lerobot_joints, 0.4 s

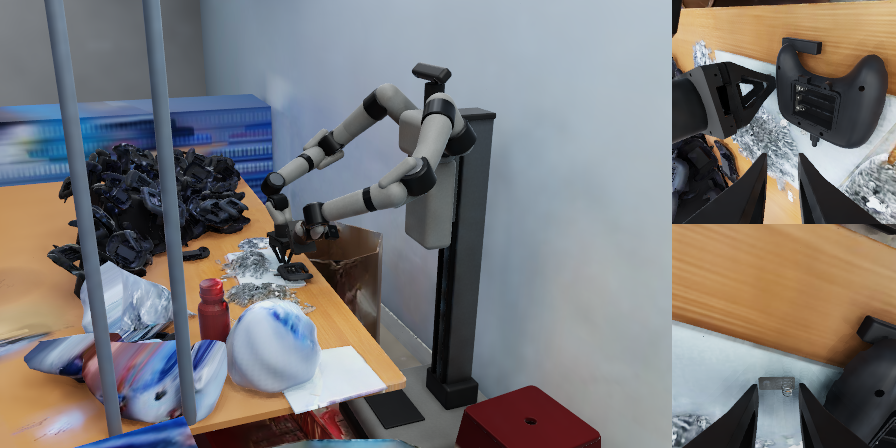R joints -40 31 -49 -82 -81 -71 -47, 428 -129 18, 1 0 -100, -32 95 0, 25. L joints -51 38 -66 -83 -54 -47 -11, 427 2 112, 1 -70 -71, 1 71 -70, 19. Camera 933 1689 832, -33 -88 -34, -94 35 0
{"right_j1.pos": -40.1, "right_j2.pos": 30.8, "right_j3.pos": -49.0, "right_j4.pos": -82.0, "right_j5.pos": -81.3, "right_j6.pos": -70.6, "right_j7.pos": -46.7, "right_grip.pos": 28, "left_j1.pos": -51.3, "left_j2.pos": 37.5, "left_j3.pos": -65.5, "left_j4.pos": -82.9, "left_j5.pos": -54.0, "left_j6.pos": -46.8, "left_j7.pos": -11.1, "left_grip.pos": 21}

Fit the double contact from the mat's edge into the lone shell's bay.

{"right_j1.pos": -40.5, "right_j2.pos": 31.0, "right_j3.pos": -49.2, "right_j4.pos": -82.2, "right_j5.pos": -80.9, "right_j6.pos": -70.6, "right_j7.pos": -46.7, "right_grip.pos": 14, "left_j1.pos": -51.3, "left_j2.pos": 37.5, "left_j3.pos": -65.5, "left_j4.pos": -82.9, "left_j5.pos": -54.0, "left_j6.pos": -46.8, "left_j7.pos": -11.1, "left_grip.pos": 22}
